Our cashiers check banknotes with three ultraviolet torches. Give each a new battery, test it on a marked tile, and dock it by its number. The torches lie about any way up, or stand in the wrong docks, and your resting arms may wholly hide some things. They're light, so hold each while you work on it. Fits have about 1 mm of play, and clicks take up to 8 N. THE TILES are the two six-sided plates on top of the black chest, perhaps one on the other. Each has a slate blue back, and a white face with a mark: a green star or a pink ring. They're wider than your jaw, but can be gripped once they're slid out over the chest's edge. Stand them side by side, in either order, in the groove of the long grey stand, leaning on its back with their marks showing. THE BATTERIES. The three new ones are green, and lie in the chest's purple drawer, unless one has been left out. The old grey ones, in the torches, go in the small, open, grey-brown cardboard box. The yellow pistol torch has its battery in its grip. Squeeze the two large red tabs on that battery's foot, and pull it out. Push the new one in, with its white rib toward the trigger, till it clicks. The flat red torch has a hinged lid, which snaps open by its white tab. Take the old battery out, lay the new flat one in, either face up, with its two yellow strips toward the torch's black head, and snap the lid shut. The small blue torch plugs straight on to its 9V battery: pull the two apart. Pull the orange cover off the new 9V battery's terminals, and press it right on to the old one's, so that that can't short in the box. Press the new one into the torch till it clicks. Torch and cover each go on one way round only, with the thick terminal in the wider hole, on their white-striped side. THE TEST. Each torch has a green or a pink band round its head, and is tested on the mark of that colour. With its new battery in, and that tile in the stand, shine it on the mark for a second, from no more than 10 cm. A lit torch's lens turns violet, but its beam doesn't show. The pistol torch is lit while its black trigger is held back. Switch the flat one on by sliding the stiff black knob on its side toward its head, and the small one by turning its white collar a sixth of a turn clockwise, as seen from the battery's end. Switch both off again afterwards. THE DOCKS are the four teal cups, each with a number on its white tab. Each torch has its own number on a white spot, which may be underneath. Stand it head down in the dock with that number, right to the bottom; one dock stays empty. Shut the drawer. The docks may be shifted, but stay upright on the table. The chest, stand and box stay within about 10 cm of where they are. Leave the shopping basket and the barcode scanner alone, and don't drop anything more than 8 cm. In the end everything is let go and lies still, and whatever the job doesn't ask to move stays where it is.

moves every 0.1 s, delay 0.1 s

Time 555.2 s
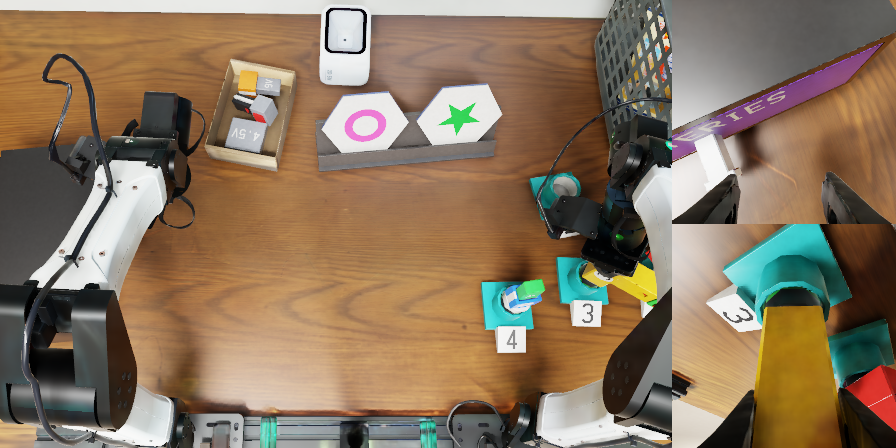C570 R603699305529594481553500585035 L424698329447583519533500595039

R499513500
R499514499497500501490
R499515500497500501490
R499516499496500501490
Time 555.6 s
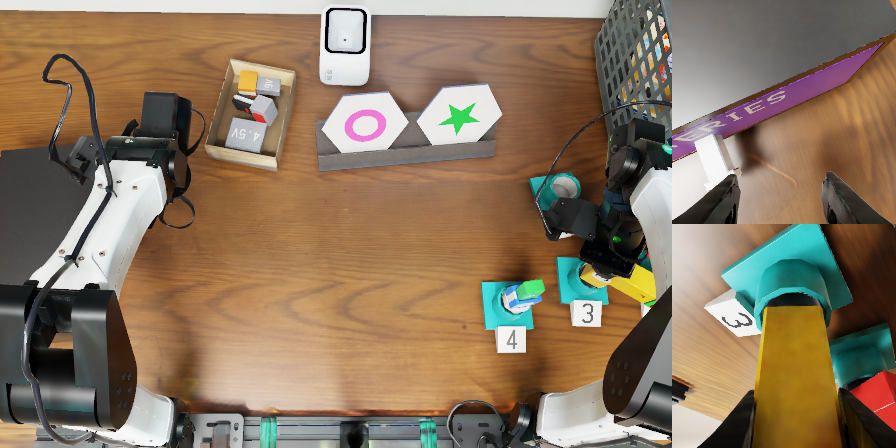C570 R603700305529594482553500585035 L424698329447583519533500595039

R500500500500500500490
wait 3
R500501501500500500524
R500501500500500500524
R500501500500500500520
R498501500
R497502500
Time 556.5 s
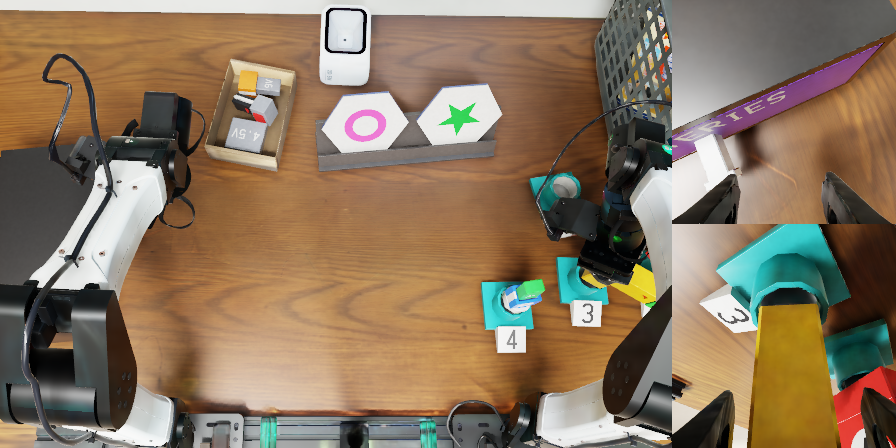C570 R604700305531593482553499585058 L424698329447583519533500595039

R497502500
R497502500
R497502500
R496488501
R494474503
R494461507
R494455514505500500500
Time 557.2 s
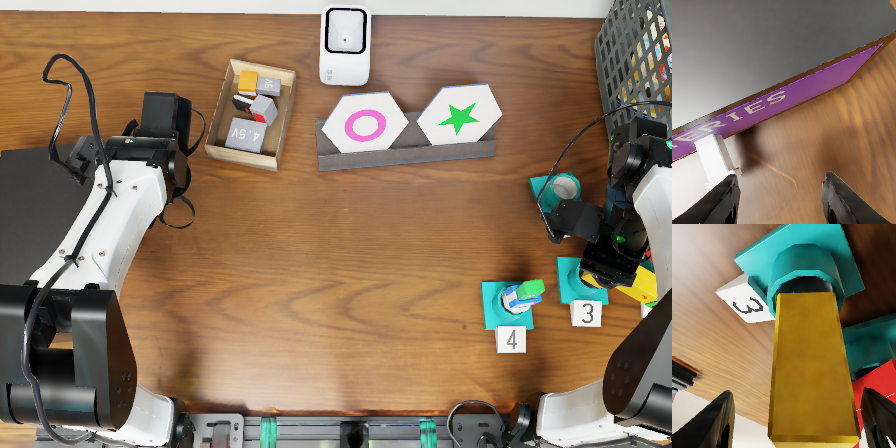C570 R603696303530593478553503585058 L424698329447583519533500595039

R493454514505500499500
R491456513505500500500
R493471511504500500500
R495485510504501500500
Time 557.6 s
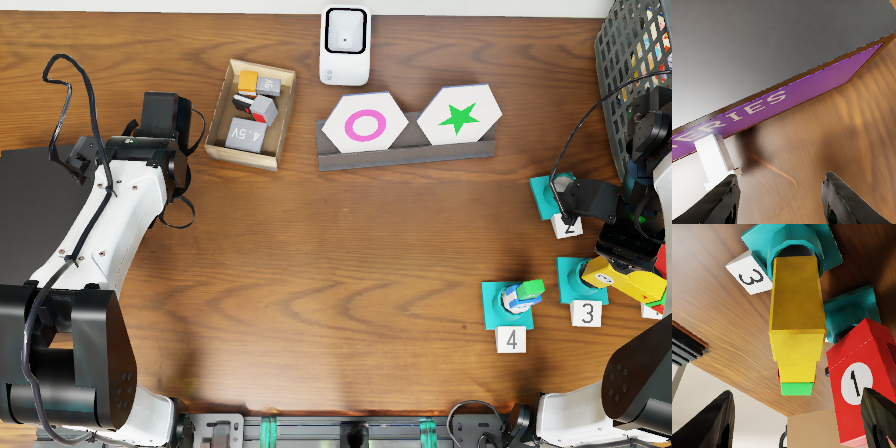C570 R602682305530593480553501585058 L424698329447583519533500595039

R496494507
R496496506
R496496506
R496496505
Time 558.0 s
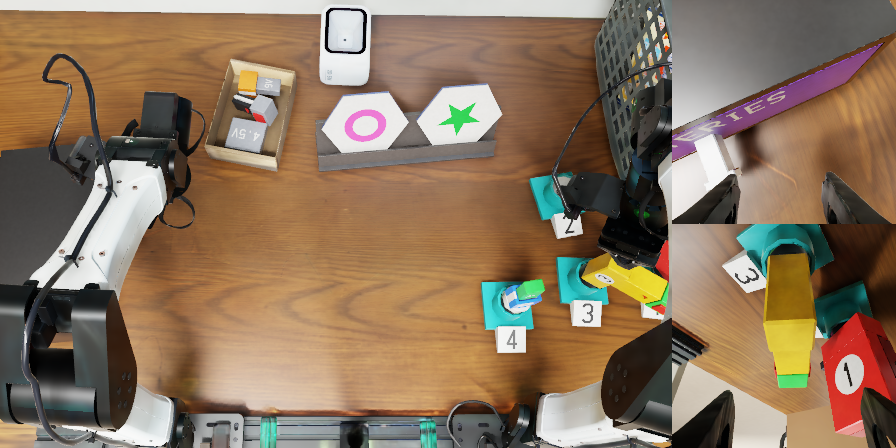C570 R602680306530593481554499584058 L424698329447583519533500595039

R497498504
R498500503
hold
hold
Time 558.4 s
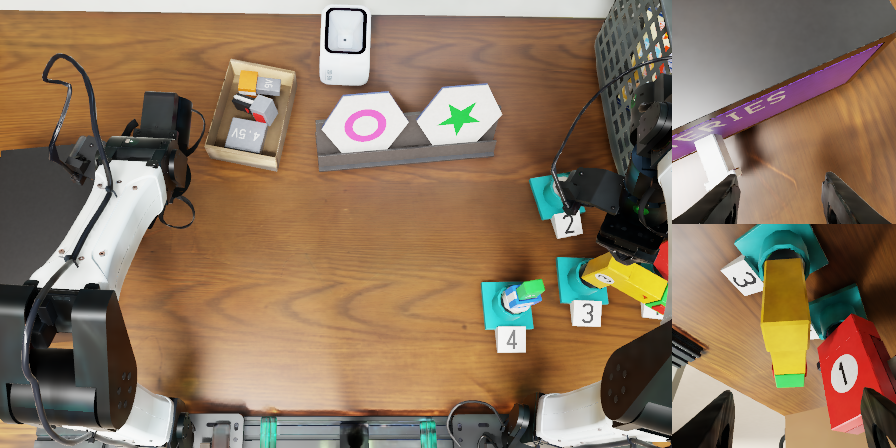C570 R601679307530594483554498584058 L424698329447583519533500595039

R500502500
R500502500
R500502500
hold
hold
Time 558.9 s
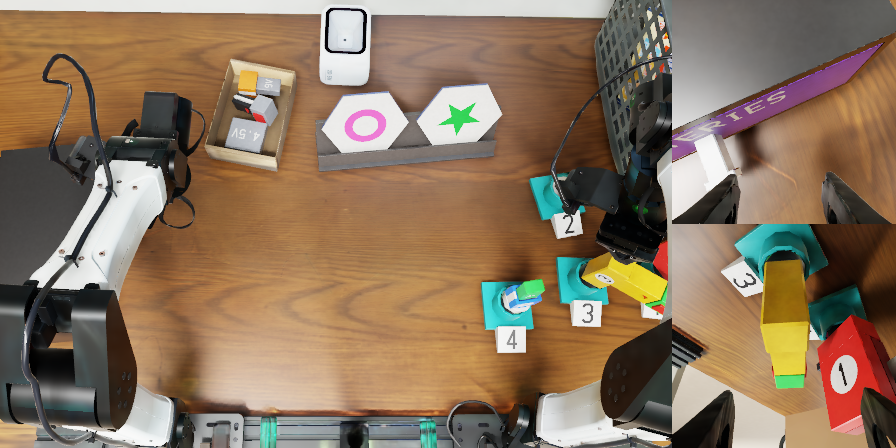C570 R601679307530594483554498584058 L424698329447583519533500595039

hold
hold
hold
hold
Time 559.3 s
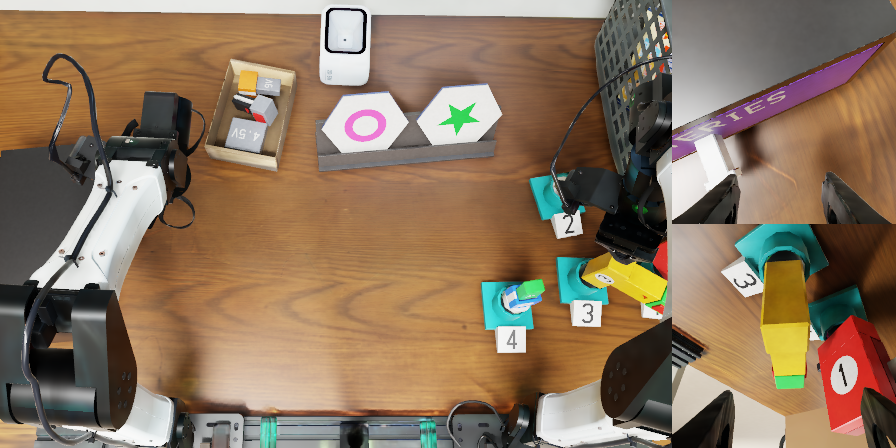C570 R601679307530594483554499584058 L424698329447583519533500595039

hold
hold
hold
hold
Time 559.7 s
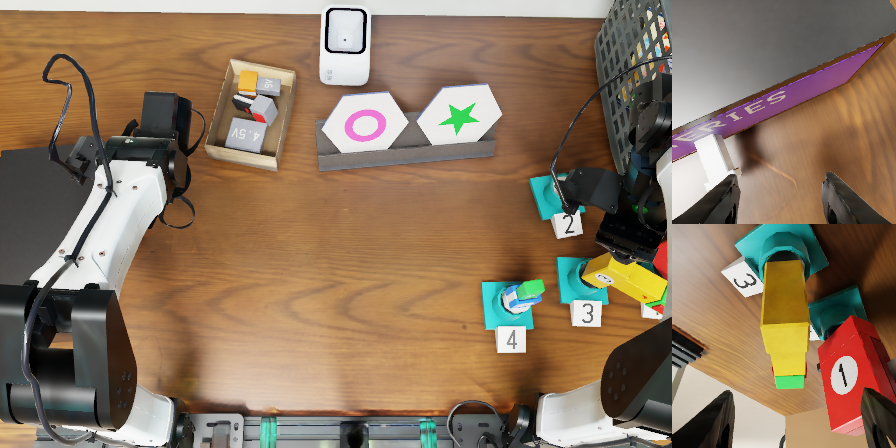C570 R601679307530594483554499584058 L424698329447583519533500595039

hold
hold
hold
hold
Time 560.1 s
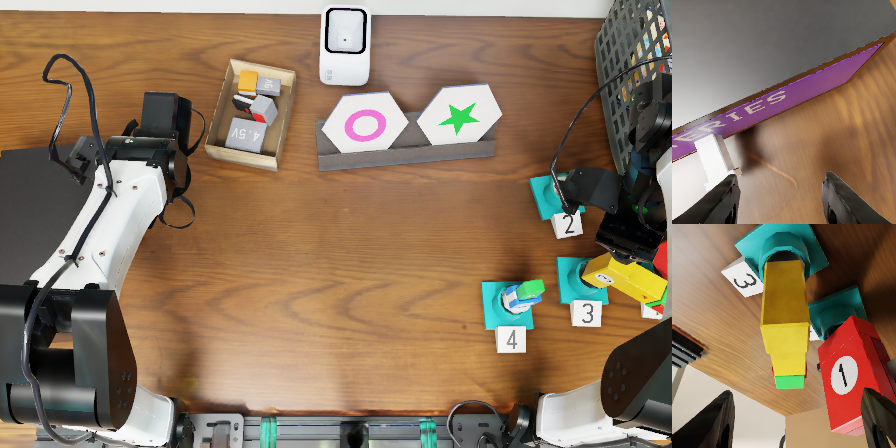C570 R601679307530594483554499584058 L424698329447583519533500595039

done
